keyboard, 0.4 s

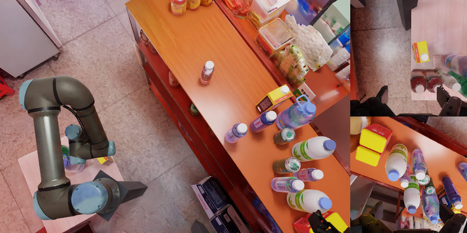R 448 824 -108, 29 86 42, -85 3 53, 88. L -493 1598 244, 0 100 2, -88 1 -48, 78. Camera 2058, 0 97 24, 100 0 0

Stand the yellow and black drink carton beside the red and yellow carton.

L> a10 f111 s46 k1 q7
